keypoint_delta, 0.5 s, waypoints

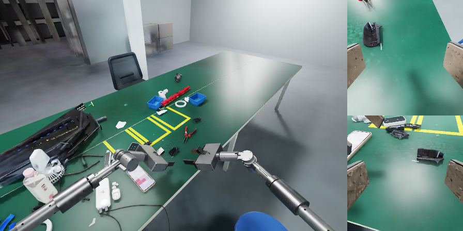R 83 694 593, -75 50 43, 50 1 86, 78. L -40 697 580, 59 65 48, 63 1 -78, 78. Base. Camera 798, 0 58 81, 100 1 0

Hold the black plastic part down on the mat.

R500500500500500500500500500 L500500500500500500500500500 B523509492
